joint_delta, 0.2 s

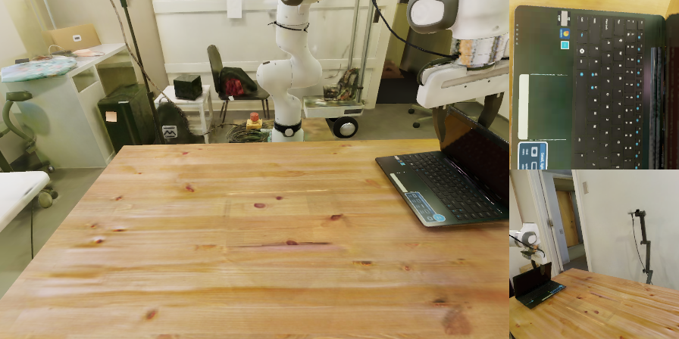R joints 4 8 26 -101 6 115 -109, 537 333 183, 1 20 -98, -3 98 19, 80. Camera 1103 -141 489, -82 -1 -57, 1 100 -3

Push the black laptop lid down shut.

R482461483417474513478501
